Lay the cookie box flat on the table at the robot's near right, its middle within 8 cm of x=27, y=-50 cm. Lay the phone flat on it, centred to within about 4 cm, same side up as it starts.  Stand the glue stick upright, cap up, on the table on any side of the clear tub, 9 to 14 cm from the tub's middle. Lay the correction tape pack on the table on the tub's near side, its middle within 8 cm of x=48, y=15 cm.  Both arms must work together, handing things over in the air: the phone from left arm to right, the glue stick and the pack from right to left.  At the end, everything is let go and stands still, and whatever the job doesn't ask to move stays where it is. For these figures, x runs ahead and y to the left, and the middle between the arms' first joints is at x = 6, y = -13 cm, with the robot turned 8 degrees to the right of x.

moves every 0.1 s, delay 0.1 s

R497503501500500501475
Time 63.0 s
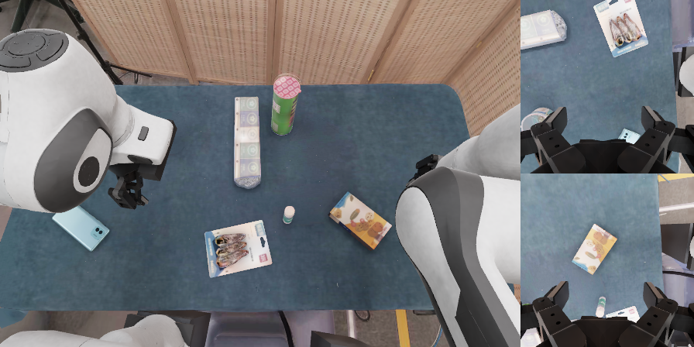C568 R565636283499600502483502401085e549552165 L443637300500600499483499402085e424552184

R495506502500499502475
R487514505500499505479
R479523508500498508489
R472532511500496511500
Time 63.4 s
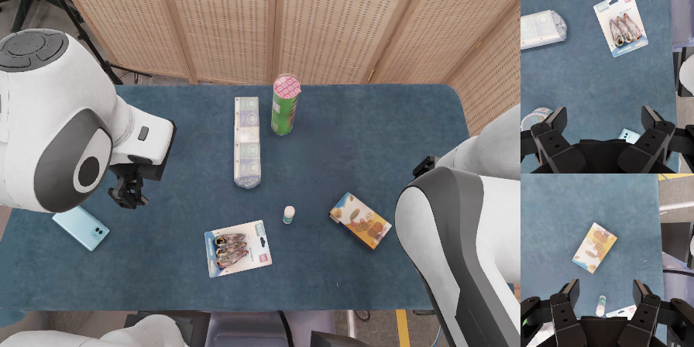C568 R564637284497600502483502401061e550552165 L443637300500600499483499402085e424552184

R468539513499495512500
R467541514499495513500
R468542514499496514500
R468541515500496514500
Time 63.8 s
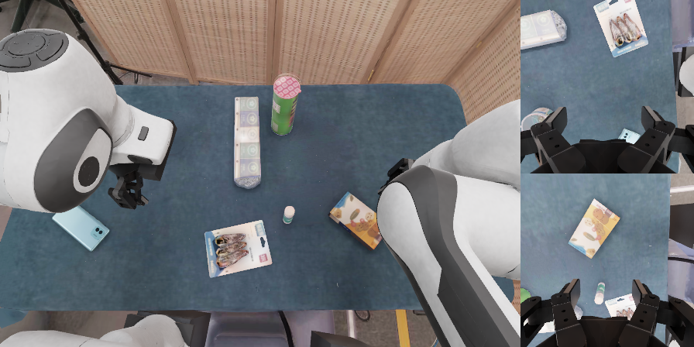C568 R555645287487599502486501401060e552550170 L443637300500600499483499402085e424552184

R469541514500496514500
R469541514500496513500
R469541514500495513500
R469541514500495513500
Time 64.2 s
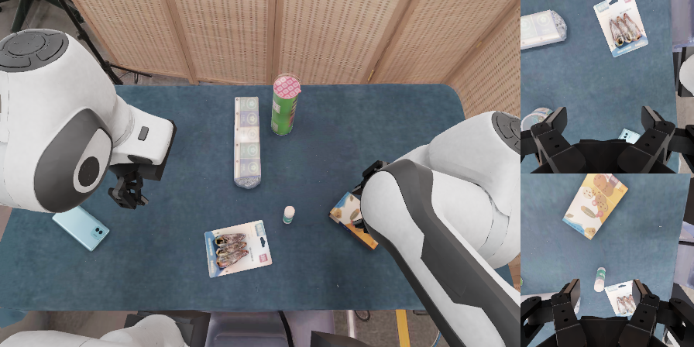C568 R546655291473596502490499401060e556547180 L443637300500600499483499402085e424552184

R469541514501496512500
R470541515501496512500
R470542514501496512500
R472541513500496511500
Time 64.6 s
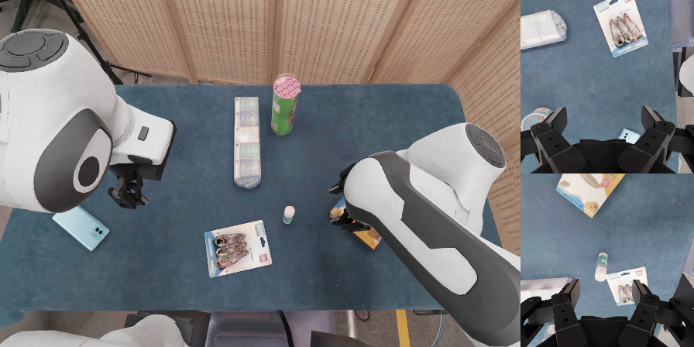C568 R536665294461592502494500400060e557545192 L443637300500600499483499402085e424552184

R476538513500497509500
R481532513500497506500
R486528513501498504500
R489524511501498502500
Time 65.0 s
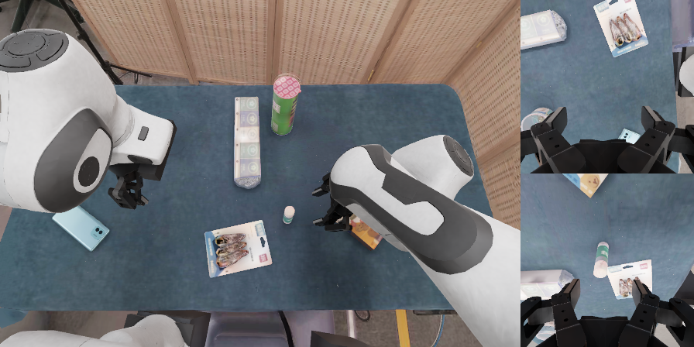C568 R528674296452588501496499400060e556544204 L443637300500600499483499402085e424552184

R491521509
R493518507501499501500
R494516506
R495514506
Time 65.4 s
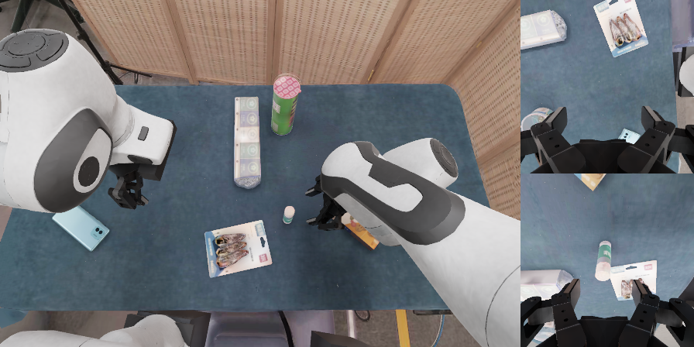C568 R525679297451587501497499400060e555545210 L443637300500600499483499402085e424552184

R495514505
R495514505
R495514504
R496512504
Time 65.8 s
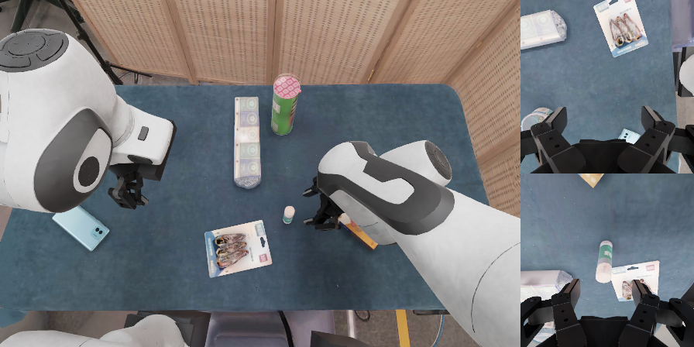C568 R524681297450587501497500400060e554545212 L443637300500600499483499402085e424552184

R498510504
R498508504
R499507504
R499506504
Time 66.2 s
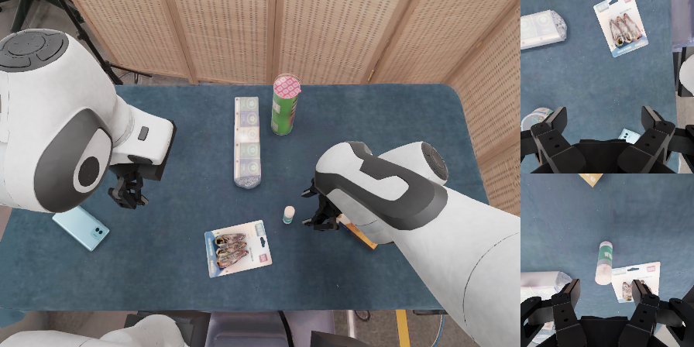C568 R523682298450587501497499400060e553545214 L443637300500600499483499402085e424552184

R499506504
R499506503
R499505502
R499503501
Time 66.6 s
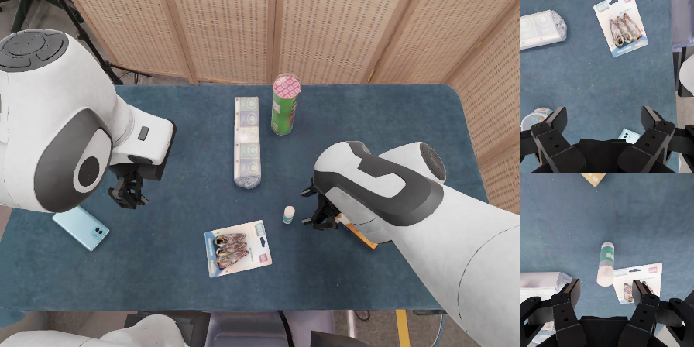C568 R523683298450587501498500400060e553546215 L443637300500600499483499402085e424552184

hold
hold
hold
hold
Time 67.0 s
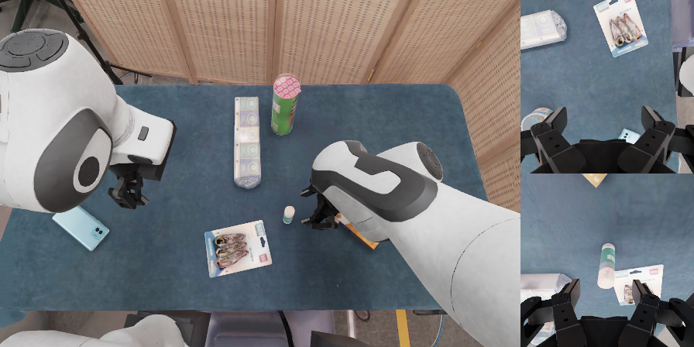C568 R523684299451587501498500400060e552546216 L443637300500600499483499402085e424552184

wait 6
R498502499
R496506499
R490516499
R486525499
R488526498
R489529498
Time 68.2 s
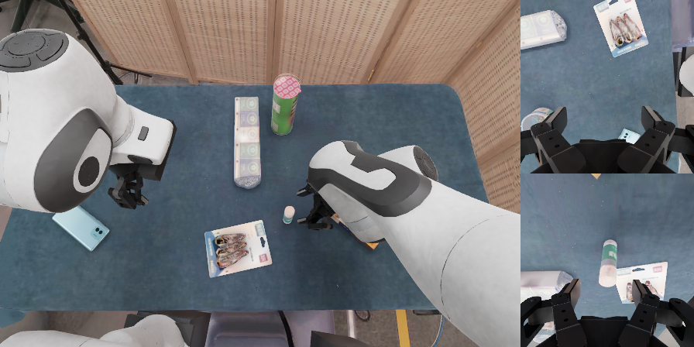C568 R520686299449586503497501400060e551546218 L443637300500600499483499402085e424552184

R491527500
R491524503
R493518504
R494516505
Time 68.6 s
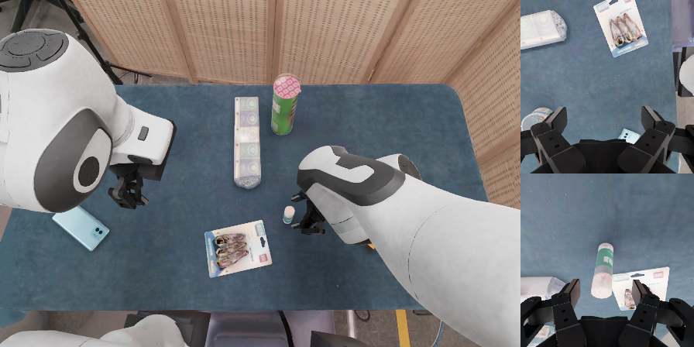C568 R517692297450587502497500400060e549548223 L443637300500600499483499402085e424552184

R494514505
R494514504
R495513504
R495514503
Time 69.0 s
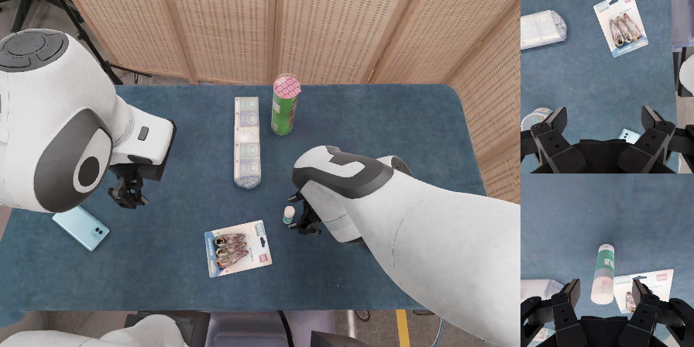C568 R516695298450587502497500400060e547549226 L443637300500600499483499402085e424552184

R495514503
R495513503
R496511503
R498509503
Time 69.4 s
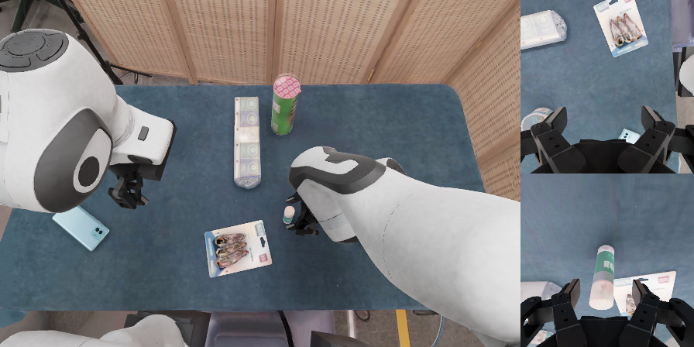C568 R515697298450587502497500400060e546550228 L443637300500600499483499402085e424552184

R499507504
R499506504
R499505503
R499505503
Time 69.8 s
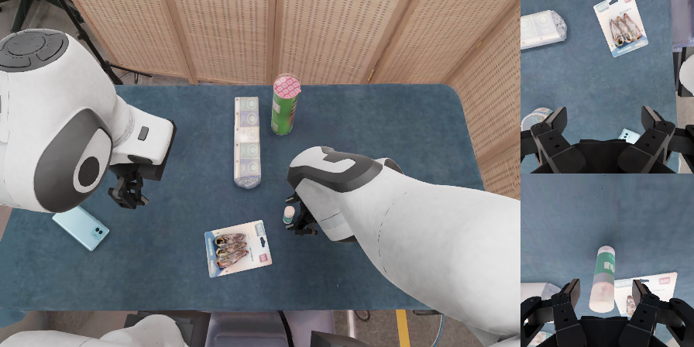C568 R514698298450587501497500400060e546550229 L443637300500600499483499402085e424552184

R499505502
R499504502
R499502501
hold
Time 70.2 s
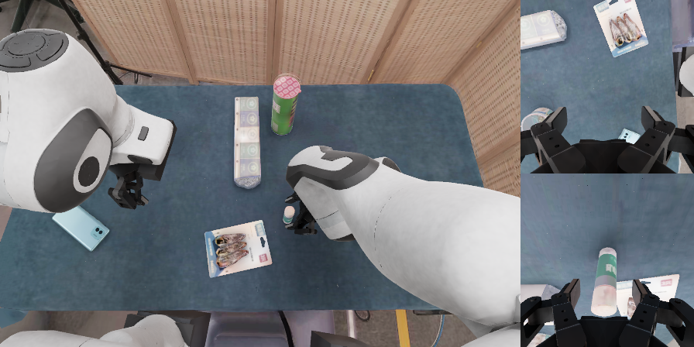C568 R514699299450587501498500400060e545551231 L443637300500600499483499402085e424552184

hold
hold
hold
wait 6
R501499499500500501460 L503502501500500498473
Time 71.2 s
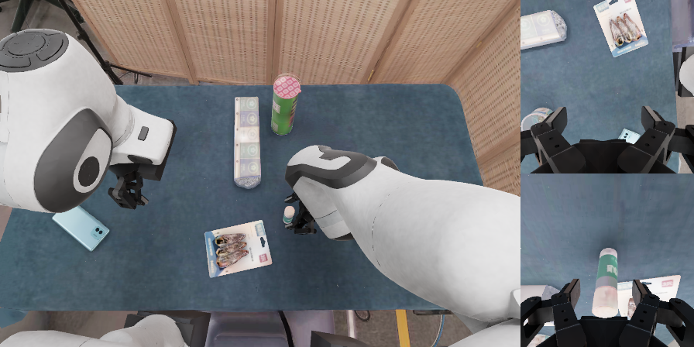C568 R514699299451587501498500400060e545551231 L443637300500600499483499402085e424552184

R501499499500500501460 L506504502499500495473
R501499499500500501460 L516509505498500489477
R501499499500500501460 L524514508497500483487
R501499499500500501463 L532521511497500477500
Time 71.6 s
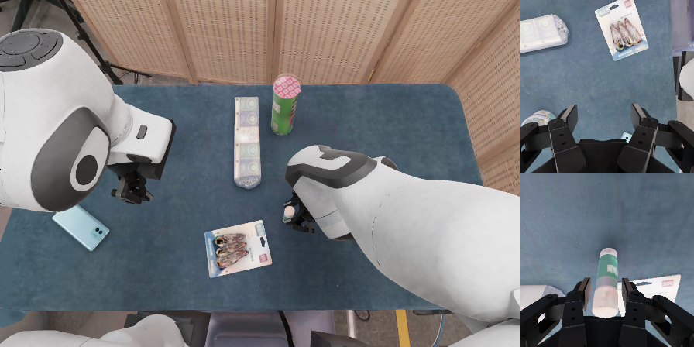C568 R514699299451587501498500400032e545551231 L445637300505600498484499401060e423552185

R501499499500500501473 L536526513496501475500
R501499499500500500477 L538529514495501473500
R501499499500500500477 L539530514495501473500
R501499499499500500477 L539530514495501473500
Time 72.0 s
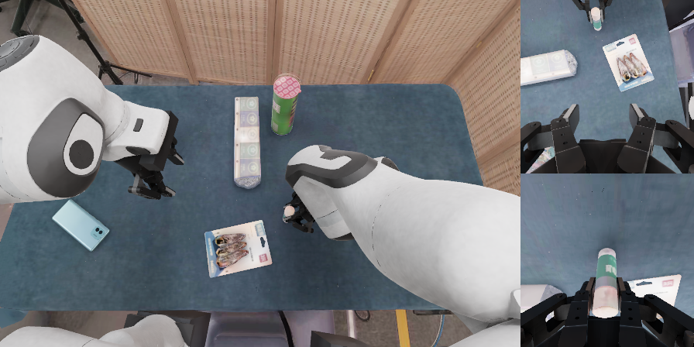C568 R514699299450587501498500400023e545551231 L454642303530595495484500401058e420550191

L538530514495501473500
R501494499 L537529514495501474500
R500490499 L537529515496500474500
R499477499 L536529516496500475500
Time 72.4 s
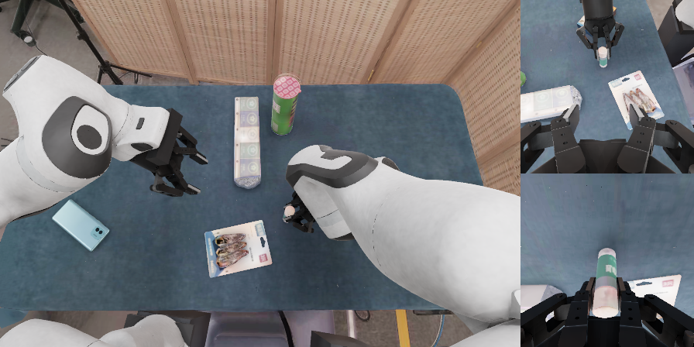C568 R514699299450587501498500400023e545551230 L466648306555583491484500401058e418547204

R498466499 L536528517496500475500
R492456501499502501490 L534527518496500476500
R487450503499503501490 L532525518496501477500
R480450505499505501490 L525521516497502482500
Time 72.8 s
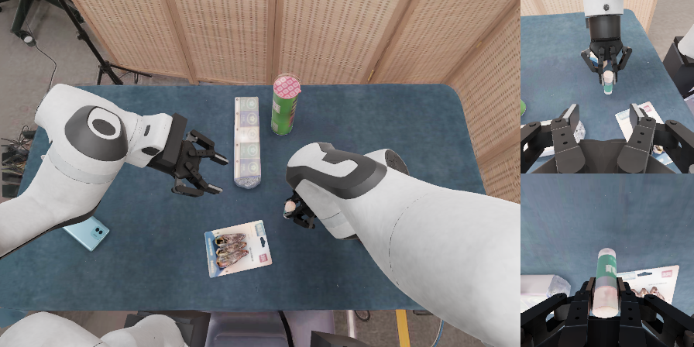C568 R514691301451587502498501400023e547548225 L476654309575565489486500401058e420545218

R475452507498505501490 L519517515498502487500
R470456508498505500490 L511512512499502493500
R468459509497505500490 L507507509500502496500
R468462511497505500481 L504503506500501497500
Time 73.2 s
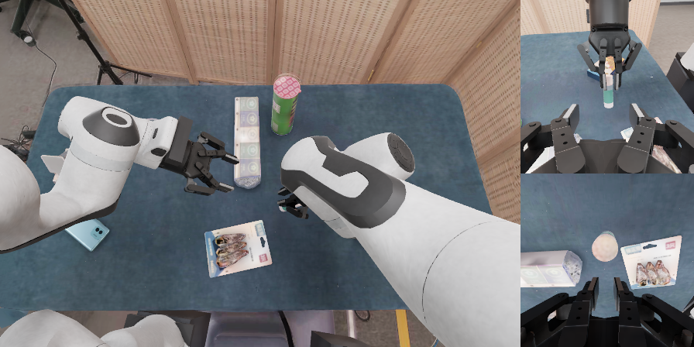C568 R508677304450586505493502400015e550546215 L481659311582555487485499401058e425545229

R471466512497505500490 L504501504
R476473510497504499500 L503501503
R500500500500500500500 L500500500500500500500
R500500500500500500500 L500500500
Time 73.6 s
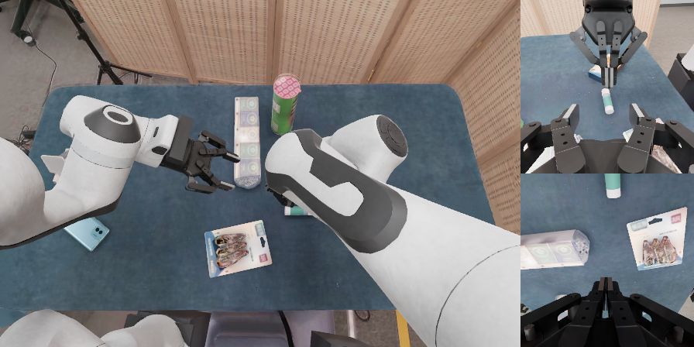C568 R501667307450586508489502401001e551545210 L482659312583554487485500401058e426545231

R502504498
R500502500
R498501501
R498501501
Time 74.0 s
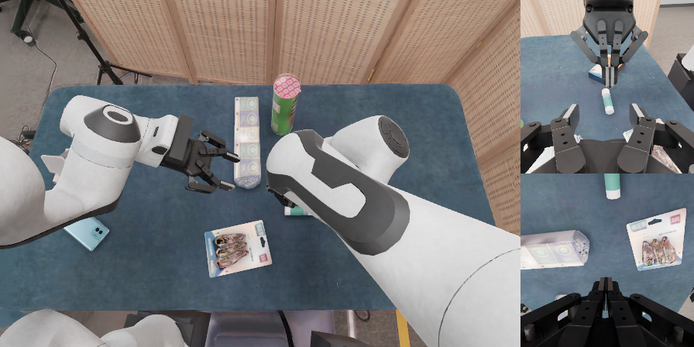C568 R502668307450586508489502401001e551545210 L482659312583554487485500401058e426545231

R502503501500500500540
R506505501500499501540
R516511500500498502540
R526516499499498503531
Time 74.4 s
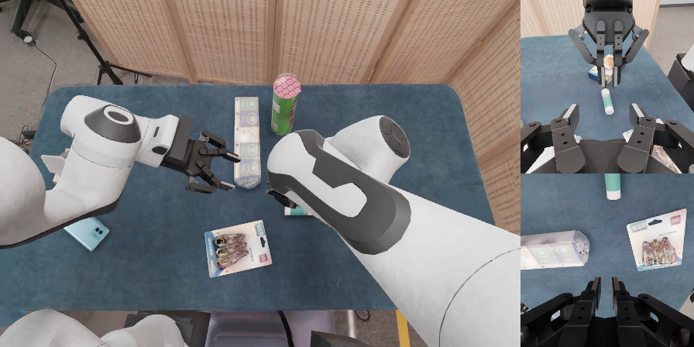C568 R503668307449586508489503401019e551545210 L482659312583554487485500401058e426545231

R534522498498497504522
R538526498498496505512
R539528499498496505500
R539529499498496505500
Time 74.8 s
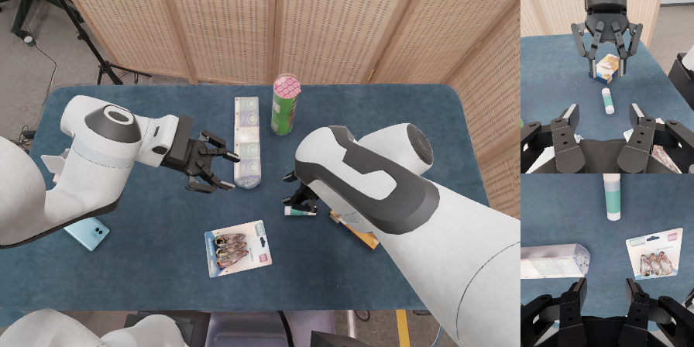C568 R513672306446584507491503400045e553545212 L482659312583554487485500401058e426545231

R538529499498496505500
R538529499498495505500
R538529500498495506500
R538528502498495506500
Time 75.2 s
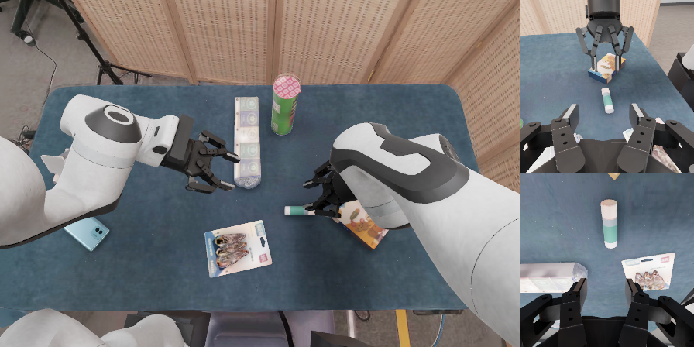C568 R526679304443582505495502400045e554546217 L482659312583555487485499401058e426545231

R535528505498496506500
R531526506498496505500
R525524506498497504500
R514524506498497503500
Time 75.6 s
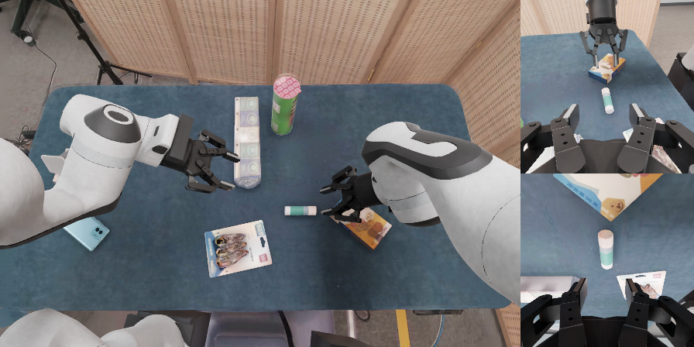C568 R537686303439579502498501400045e556548224 L482659312583555487485500401058e426545231

R506523506498497503500
R500522506499498503500
R498521506499498502500
R498519506
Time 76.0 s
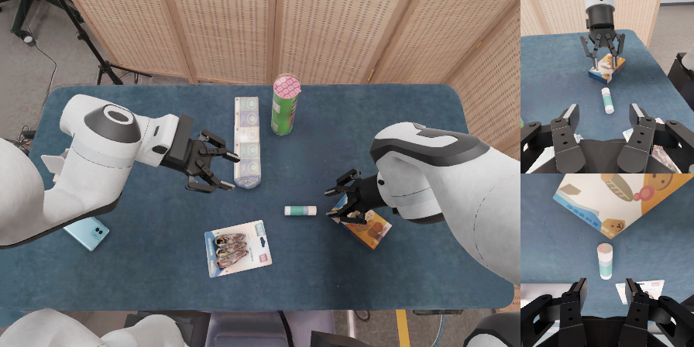C568 R540690303437578501499501400045e556550230 L482659312583555487485500401058e426545231

R498516506
R496514506
R494513506
R492513505
